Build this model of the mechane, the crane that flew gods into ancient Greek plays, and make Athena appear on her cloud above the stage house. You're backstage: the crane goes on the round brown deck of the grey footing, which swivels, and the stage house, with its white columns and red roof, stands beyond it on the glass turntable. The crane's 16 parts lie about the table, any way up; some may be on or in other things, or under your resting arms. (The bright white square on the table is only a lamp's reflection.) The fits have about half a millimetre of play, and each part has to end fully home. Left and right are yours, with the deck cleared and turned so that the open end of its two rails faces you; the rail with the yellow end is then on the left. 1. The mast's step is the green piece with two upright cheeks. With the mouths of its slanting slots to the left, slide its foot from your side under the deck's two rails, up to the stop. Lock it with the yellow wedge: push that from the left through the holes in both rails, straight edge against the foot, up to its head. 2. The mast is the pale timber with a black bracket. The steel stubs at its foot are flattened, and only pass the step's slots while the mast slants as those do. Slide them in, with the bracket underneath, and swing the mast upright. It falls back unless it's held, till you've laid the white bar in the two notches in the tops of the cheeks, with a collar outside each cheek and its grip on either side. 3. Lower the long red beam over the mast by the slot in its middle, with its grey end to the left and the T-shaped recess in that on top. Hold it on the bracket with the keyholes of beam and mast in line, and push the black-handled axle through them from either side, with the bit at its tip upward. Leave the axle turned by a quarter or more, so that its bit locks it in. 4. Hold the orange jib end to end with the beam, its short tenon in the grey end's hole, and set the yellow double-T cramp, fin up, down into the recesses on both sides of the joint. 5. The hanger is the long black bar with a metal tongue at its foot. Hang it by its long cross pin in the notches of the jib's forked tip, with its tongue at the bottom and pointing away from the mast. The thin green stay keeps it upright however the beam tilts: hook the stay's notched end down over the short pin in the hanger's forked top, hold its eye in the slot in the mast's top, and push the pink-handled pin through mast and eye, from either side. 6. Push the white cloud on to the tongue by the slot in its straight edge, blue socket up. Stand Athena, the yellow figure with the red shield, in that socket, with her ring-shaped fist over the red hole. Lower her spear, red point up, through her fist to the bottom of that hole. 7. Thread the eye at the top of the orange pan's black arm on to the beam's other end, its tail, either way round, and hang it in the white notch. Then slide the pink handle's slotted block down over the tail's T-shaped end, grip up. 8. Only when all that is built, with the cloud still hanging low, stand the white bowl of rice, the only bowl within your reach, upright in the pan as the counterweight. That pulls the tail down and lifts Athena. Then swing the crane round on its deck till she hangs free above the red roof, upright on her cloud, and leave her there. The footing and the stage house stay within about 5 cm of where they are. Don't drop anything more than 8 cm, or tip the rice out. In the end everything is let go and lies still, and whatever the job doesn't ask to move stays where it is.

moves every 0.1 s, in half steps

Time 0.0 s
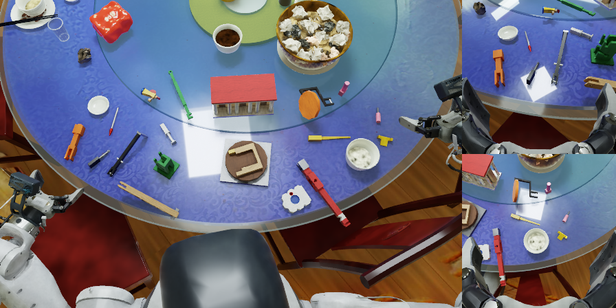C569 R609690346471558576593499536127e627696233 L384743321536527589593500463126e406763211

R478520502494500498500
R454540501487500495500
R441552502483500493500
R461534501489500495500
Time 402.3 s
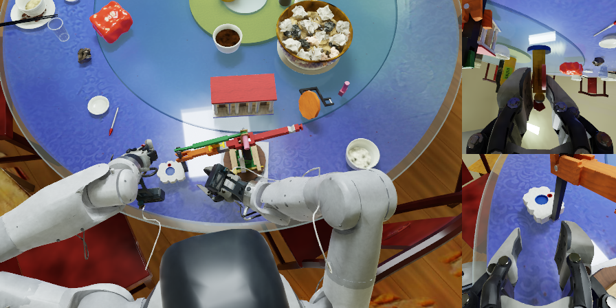C569 R476758323412531536538500592040e557664285 L443736338509574566402519492014e373675254

L510574470501492518490e540448545
L506578470501490518490
L501574472502492520490
L510572480500494515490
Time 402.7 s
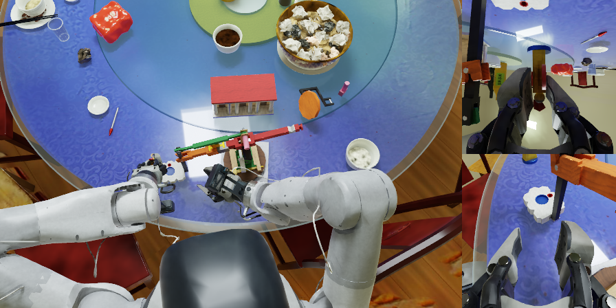C569 R476758323412531536538500592040e557664285 L444750334496572569401508485014e382668265

L516564492499496513490
L518554499499498508490e562490564
L515542500500498506490e563480552
L502524501501498507490
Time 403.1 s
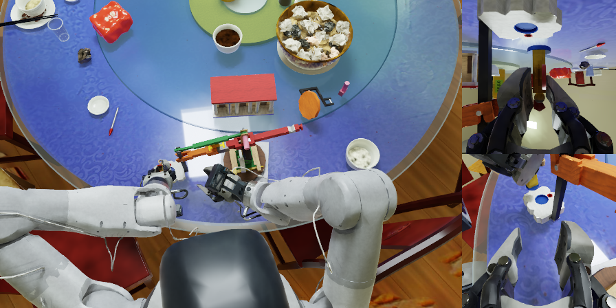C569 R476758323412531536538500592040e557664285 L447759333490571569401503483014e393666276

L506518507
L509516510e543478517
L511514511e550468516
L504508510
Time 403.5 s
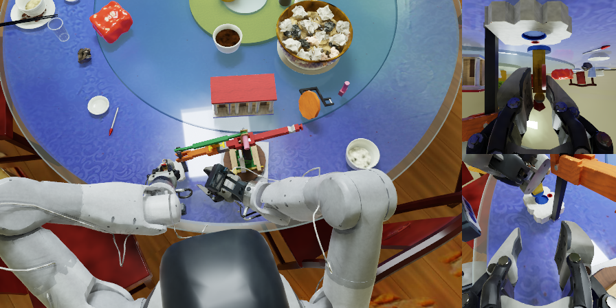C569 R476758323412531536538500592040e557664285 L450762335490571569401502483014e400663280

L501510507
L503510508e538478507
L506510507e546472508
L503506510
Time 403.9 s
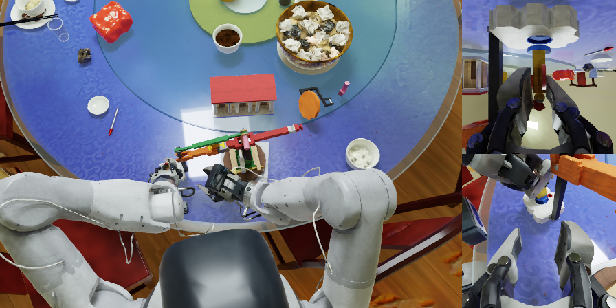C569 R476758323412531536538500592040e557664285 L451763336490571569401502483014e406660282

L500506506
L499504502
L498504499e515490500
L498504499e515490500
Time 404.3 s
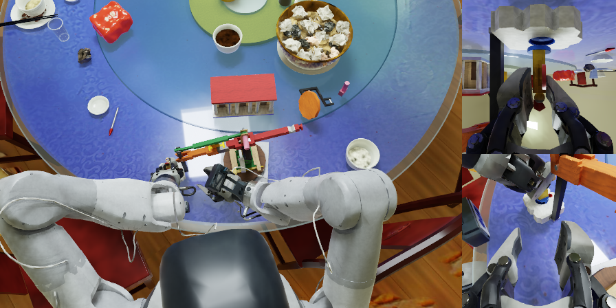C569 R476758323412531536538500592040e557664285 L451764337490571569401502483014e408659282

L496502500
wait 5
L500504500
L498508499498498499490
L498510499
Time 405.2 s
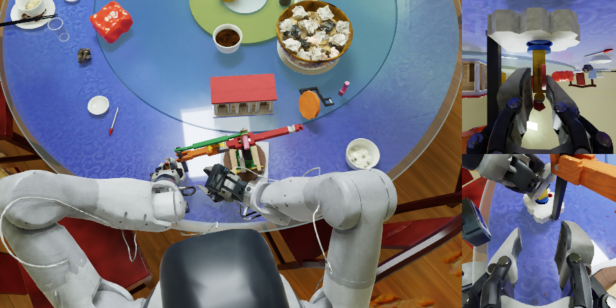C569 R476758323412531536538500592040e557664285 L451765337489572569402502482014e409659283

L500510500e518492503
L500510500e522492505
L497508501
L498508499
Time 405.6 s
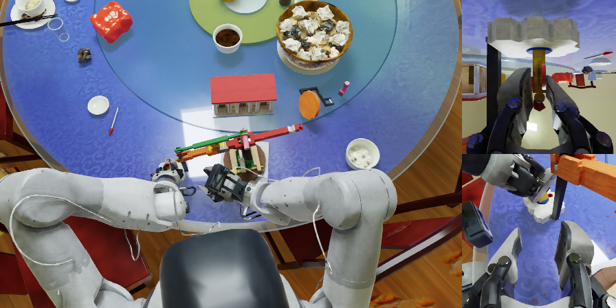C569 R476758323412531536538500592040e557664285 L451767337489572569402502482014e412658283

L501508498
L500504500
hold
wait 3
L501502498500500500516
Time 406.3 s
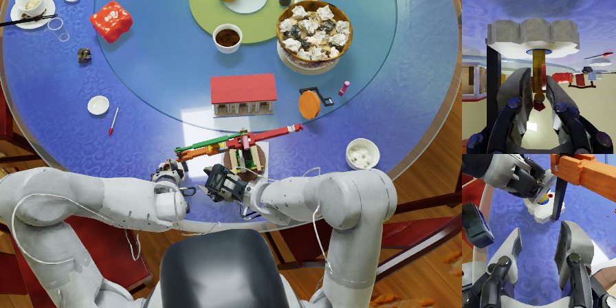C569 R476758323412531536538500592040e557664285 L451767337489572569402502482015e412659284

L501502498500500500516
L501502498500500500513
hold
hold
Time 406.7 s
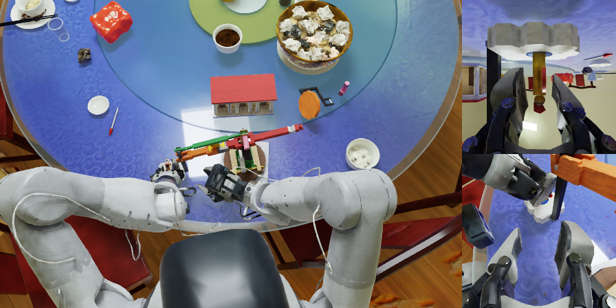C569 R476758323412531536538500592040e557664285 L451767337489572569402502482029e412659284

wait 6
L503484486
L505470472
L508460469
L509460467
